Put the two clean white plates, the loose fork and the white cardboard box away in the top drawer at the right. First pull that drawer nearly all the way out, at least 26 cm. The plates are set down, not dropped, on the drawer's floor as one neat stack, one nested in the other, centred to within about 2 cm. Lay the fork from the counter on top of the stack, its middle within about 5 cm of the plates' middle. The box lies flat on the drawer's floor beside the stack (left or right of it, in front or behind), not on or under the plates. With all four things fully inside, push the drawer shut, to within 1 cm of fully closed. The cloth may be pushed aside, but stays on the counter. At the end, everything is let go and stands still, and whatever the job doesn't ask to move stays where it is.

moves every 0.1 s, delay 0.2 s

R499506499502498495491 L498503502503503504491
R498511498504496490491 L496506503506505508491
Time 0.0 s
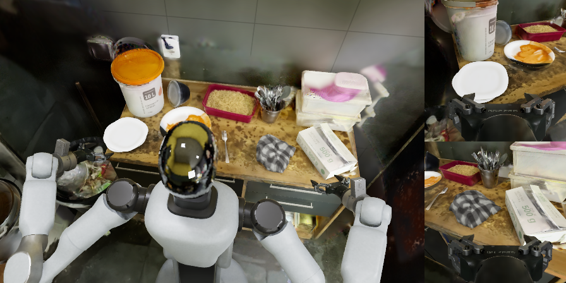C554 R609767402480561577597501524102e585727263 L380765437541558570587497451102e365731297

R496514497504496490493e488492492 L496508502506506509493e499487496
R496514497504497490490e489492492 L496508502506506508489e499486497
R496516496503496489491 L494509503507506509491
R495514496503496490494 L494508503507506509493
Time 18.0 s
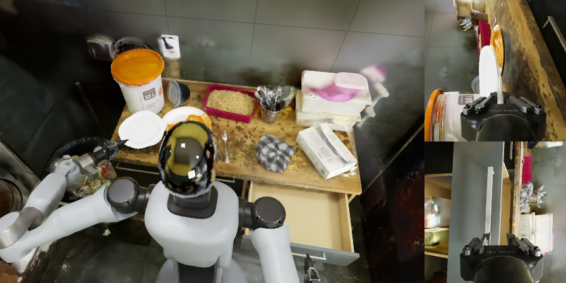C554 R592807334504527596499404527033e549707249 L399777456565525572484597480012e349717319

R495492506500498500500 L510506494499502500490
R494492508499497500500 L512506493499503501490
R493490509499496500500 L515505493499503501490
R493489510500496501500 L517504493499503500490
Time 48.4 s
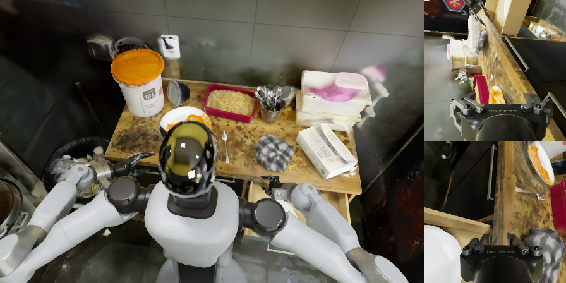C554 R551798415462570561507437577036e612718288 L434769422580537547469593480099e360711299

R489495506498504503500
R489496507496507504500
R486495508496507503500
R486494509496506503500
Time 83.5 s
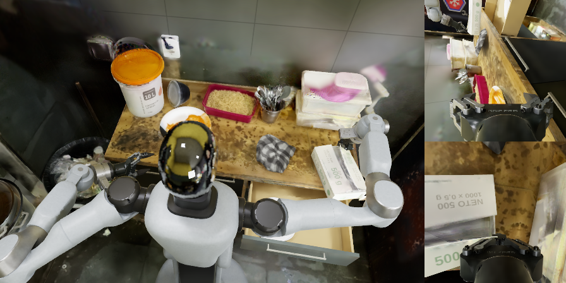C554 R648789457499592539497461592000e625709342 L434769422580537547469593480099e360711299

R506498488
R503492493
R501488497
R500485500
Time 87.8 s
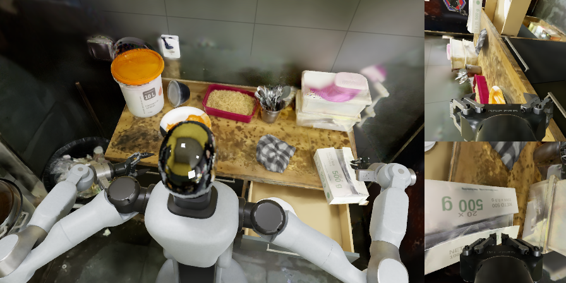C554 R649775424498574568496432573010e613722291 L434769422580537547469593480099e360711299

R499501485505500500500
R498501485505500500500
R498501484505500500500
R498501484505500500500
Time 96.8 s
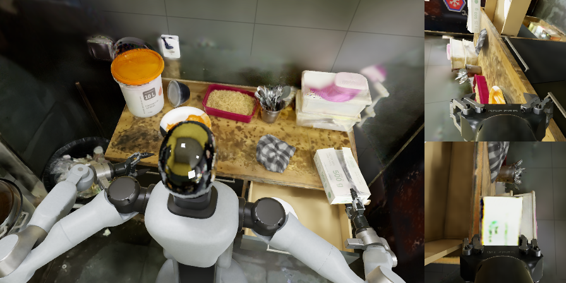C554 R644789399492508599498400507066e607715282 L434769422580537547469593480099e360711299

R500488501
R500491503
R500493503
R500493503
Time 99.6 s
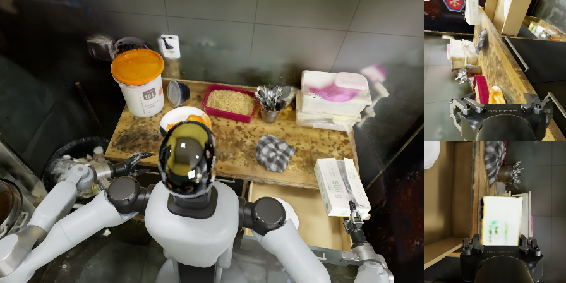C554 R635782381501512599499401512066e584711261 L434769422580537547469593480099e360711299

R492500485497502501490e478500488
R492499486
R492499488498502500490
R492499487
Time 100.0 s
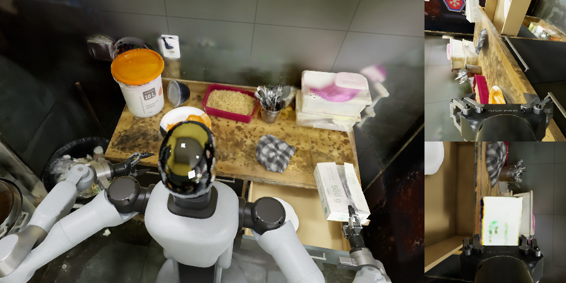C554 R633781376504515599500401515066e577710257 L434769422580537547469593480099e360711299

R493500487498502500490e481498492
R493500487e480500492
R493499487498502500490
R493499487
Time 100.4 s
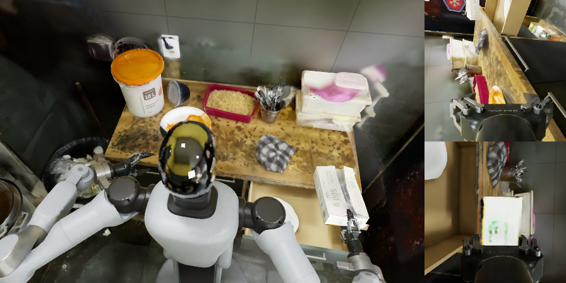C554 R630781370507517598500402517066e571708254 L434769422580537547469593480099e360711299

R492500486498502500490
R492500486498502501490e479497494
R492500486497502501490e478498494
R493499488
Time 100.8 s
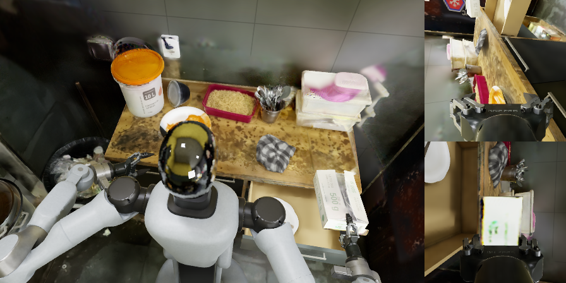C554 R628780366509519598501402519066e565706252 L434769422580537547469593480099e360711299

R492500488498501500490
R492502486497502500490
R492502485496502501490
R492503486496502501490
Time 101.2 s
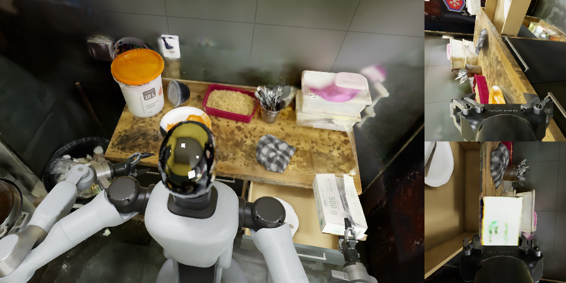C554 R625779361511521597501402521066e558705251 L434769422580537547469593480099e360711299

R492503487496502501490e480496497
R493508488494502501490e482496498
R494511490492502501490
R494511493492501501490
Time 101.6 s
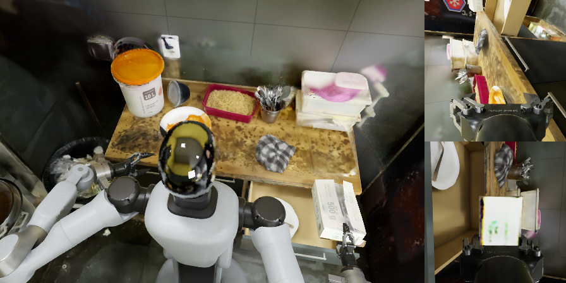C554 R623780356514527595503404526066e552701250 L434769422580537547469593480099e360711299

R496513496492500501490
R498515499491500501490e497499500
R498516500490500502490e497502499
R498514501492500502490
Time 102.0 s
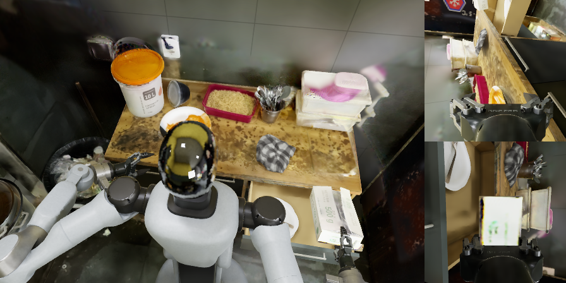C554 R621785353515537592504407537066e550698250 L434769422580537547469593480099e360711299

R498509501495500501490
R498511502494500501490
R499514502492500501490e499509499
R498516503492499501490e498514498
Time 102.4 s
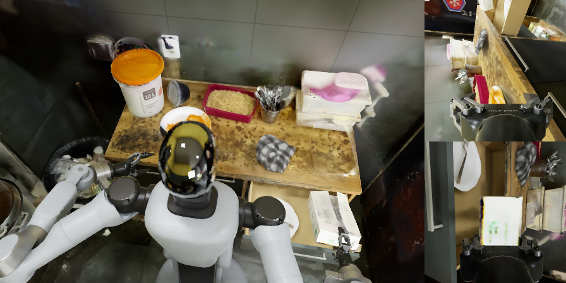C554 R621790354515546587506411546066e550698250 L434769422580537547469593480099e360711299

R500513505493499501490
R500513504493500501490
R499512507495499501490e502514499
R499511509497499501490e499523497
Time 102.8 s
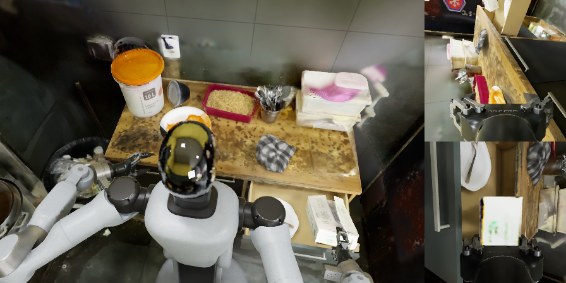C554 R622795355515555582507417555066e551701250 L434769422580537547469593480099e360711299

R502508513
R502509512498500500490
R500510510
R499509511e503518500
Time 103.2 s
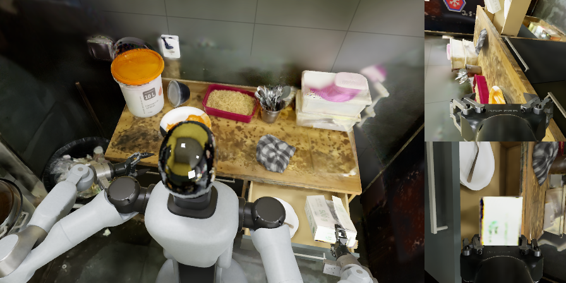C554 R622799359514558580507419558066e553707249 L434769422580537547469593480099e360711299

R500509512e502522500
R500508513
R500509513
R500510512
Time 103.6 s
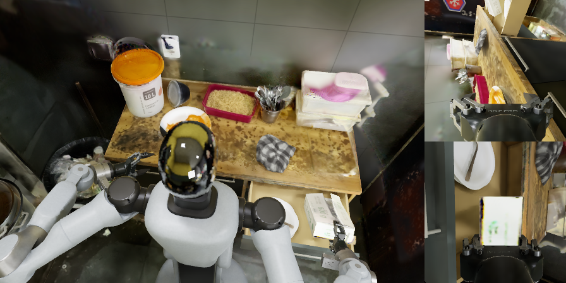C554 R623802364514559580507419559066e555712250 L434769422580537547469593480099e360711299

R500510511499500501514
R500512510498500501512
R500514509497499501510
R499515508497499501500e511512504
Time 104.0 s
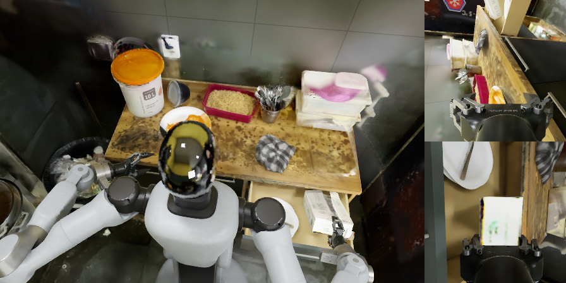C554 R624805370514559580508419558075e560717251 L434769422580537547469593480099e360711299

R499512504e506510502
R499512505497499500511
R500514506497499500511
R500515508497499501508
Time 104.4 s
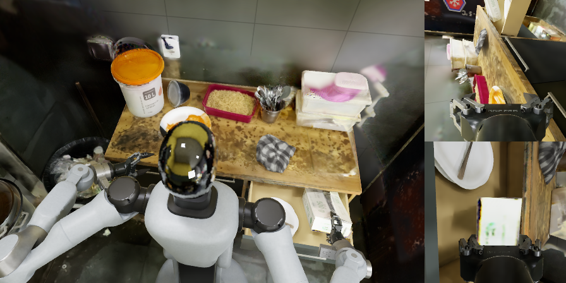C554 R624808373513560579508420560080e564720252 L434769422580537547469593480099e360711299

R500516508497499501500
R500512506
R499513505498500500507
R500515505497500500507
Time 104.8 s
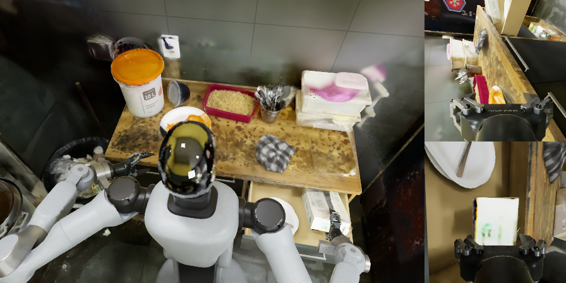C554 R624811377512561578507421561088e568723254 L434769422580537547469593480099e360711299

R499515508498499501505
R501514509
R501514507
R500514507498500500505
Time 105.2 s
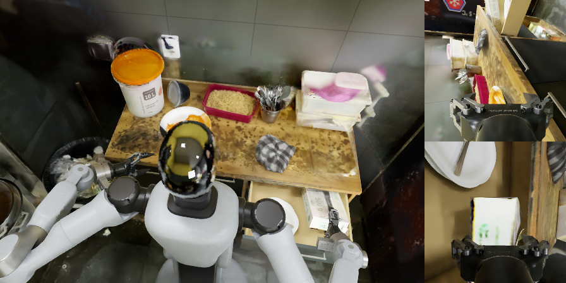C554 R625815381512562578507421561095e571726256 L434769422580537547469593480099e360711299

R500515507498500500505
R500515508
R501515508
R500515509
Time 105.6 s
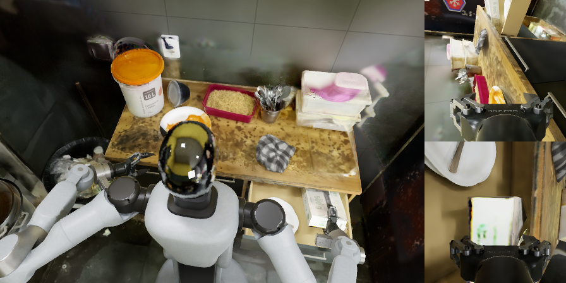C554 R626818386512562578508421561099e575729258 L434769422580537547469593480099e360711299

R500511504
R499513501
R500516500
R498514494
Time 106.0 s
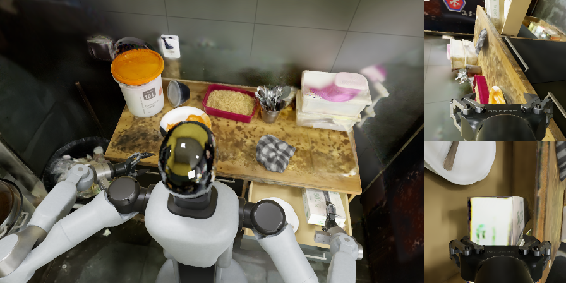C554 R626821389512562578508421561100e578733260 L434769422580537547469593480099e360711299

R498509487
R497508484
R497509482
R497508482497499500500
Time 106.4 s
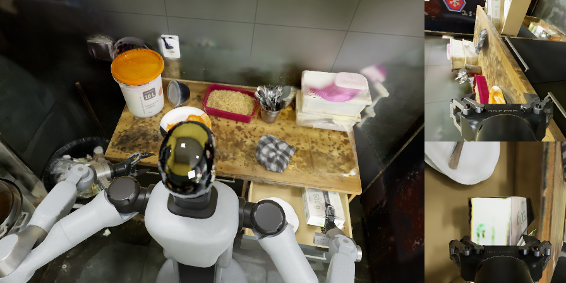C554 R626824388512561578508421561100e578733260 L434769422580537547469593480099e360711299

R498509482496500501500
R498508483495500501500
R497509482493500501500
R496507484494499501500
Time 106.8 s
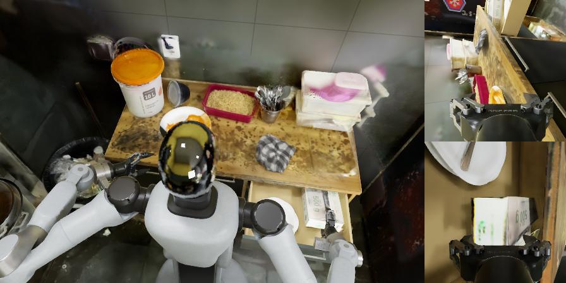C554 R626825383512563577508422563100e576731259 L434769422580537547469593480099e360711299

R496506485494499501500
R496508482493500501500
R495509483493500501500
R497501488494500500500
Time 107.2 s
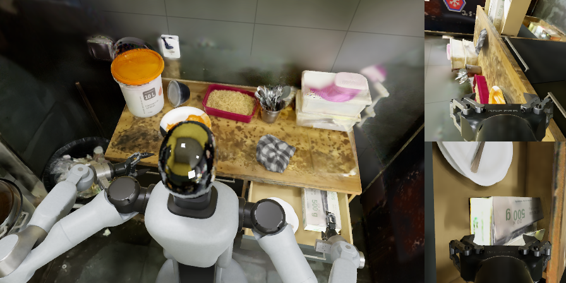C554 R625826378511568573509426567100e576728258 L434769422580537547469593480099e360711299

R499494493495499500500
R500490495496499500500
R500491495496499501500
R499491495495500501500
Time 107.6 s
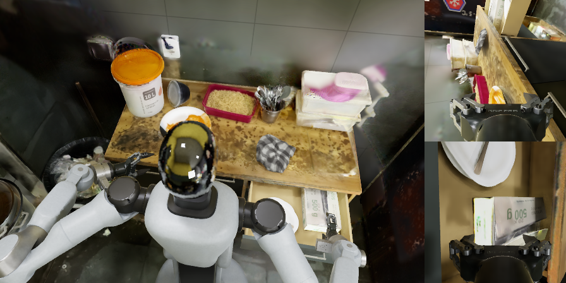C554 R625823376511572569509430571100e575724257 L434769422580537547469593480099e360711299

R499492495495500500500
R499491495496499500491
R500491492496499500491
R500491491496499500493
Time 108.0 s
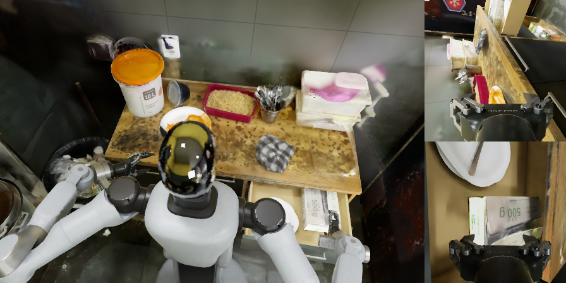C554 R625818376511574567509432573098e576720257 L434769422580537547469593480099e360711299

R499491491497499501500
R500491490497499501500e491501496
R501493490496500500500e489505496
R501492490498500500468
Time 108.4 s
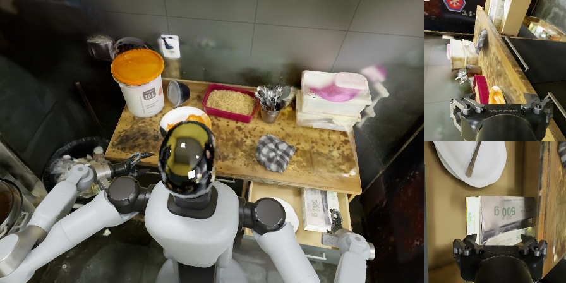C554 R625813375509575565509434574092e575718256 L434769422580537547469593480099e360711299

R499492489499499500468
R501494485498500500477
R500494485498500500494
R500494484e486501495
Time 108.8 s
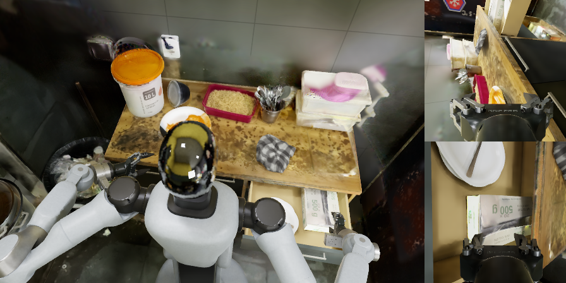C554 R626808372509575565509434575063e570718254 L434769422580537547469593480099e360711299

R500495485498499500500e486503495
R501498491
R500503494
R499505494
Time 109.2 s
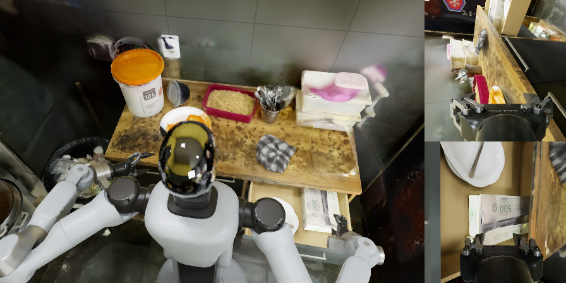C554 R626804369509575566508434575060e566718253 L434769422580537547469593480099e360711299

R499505494
R499506494
R499506494
R499504496
R500503497
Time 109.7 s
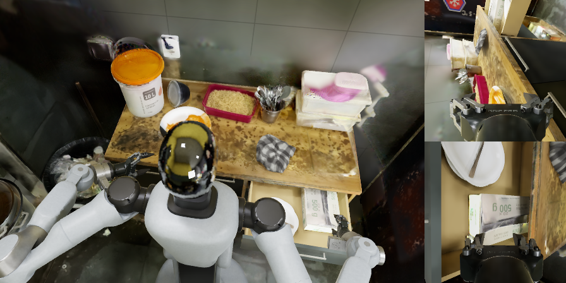C554 R626804368509575565508434575060e566718253 L434769422580537547469593480099e360711299

R500502498
hold
hold
hold
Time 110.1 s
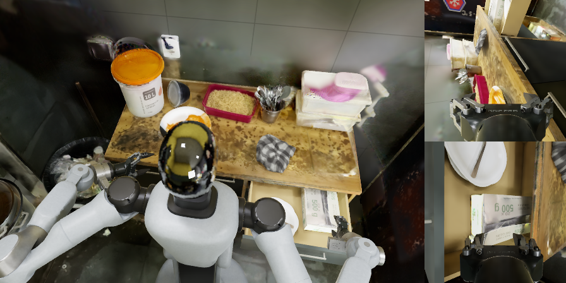C554 R626804368509576564508435576060e566717252 L434769422580537547469593480099e360711299

R501500494500500500473
R501499488501500500473
R503497485501500500480
R503497485501500500495
R504497486
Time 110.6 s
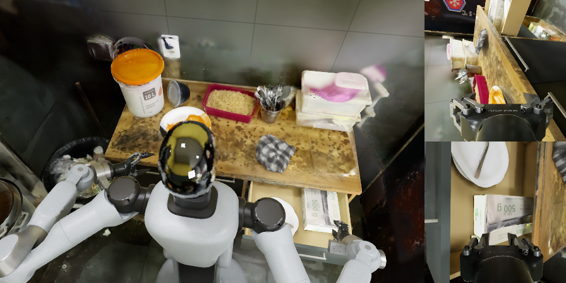C554 R626805364508576565507435575036e564717252 L434769422580537547469593480099e360711299

R503498485
R503497485
R503497489
R503497490501500499474
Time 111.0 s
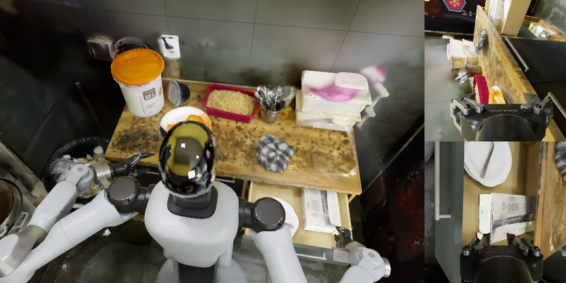C554 R627804359508575565507434575034e559716251 L434769422580537547469593480099e360711299

R502497488501500499474
R503498485501501500483e493492498
R503497486e495490499
R502499485501500500500
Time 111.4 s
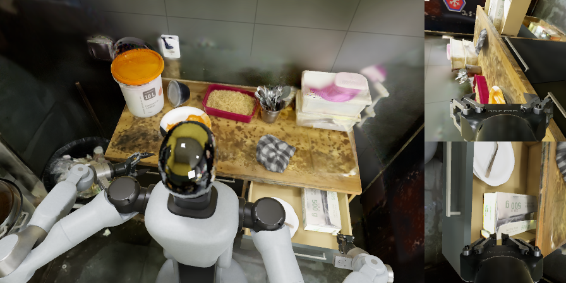C554 R627803354508575566507434575008e556715250 L434769422580537547469593480099e360711299

R503498485
R504497485e495491499
R503497490e500488500
R500500489501500500493
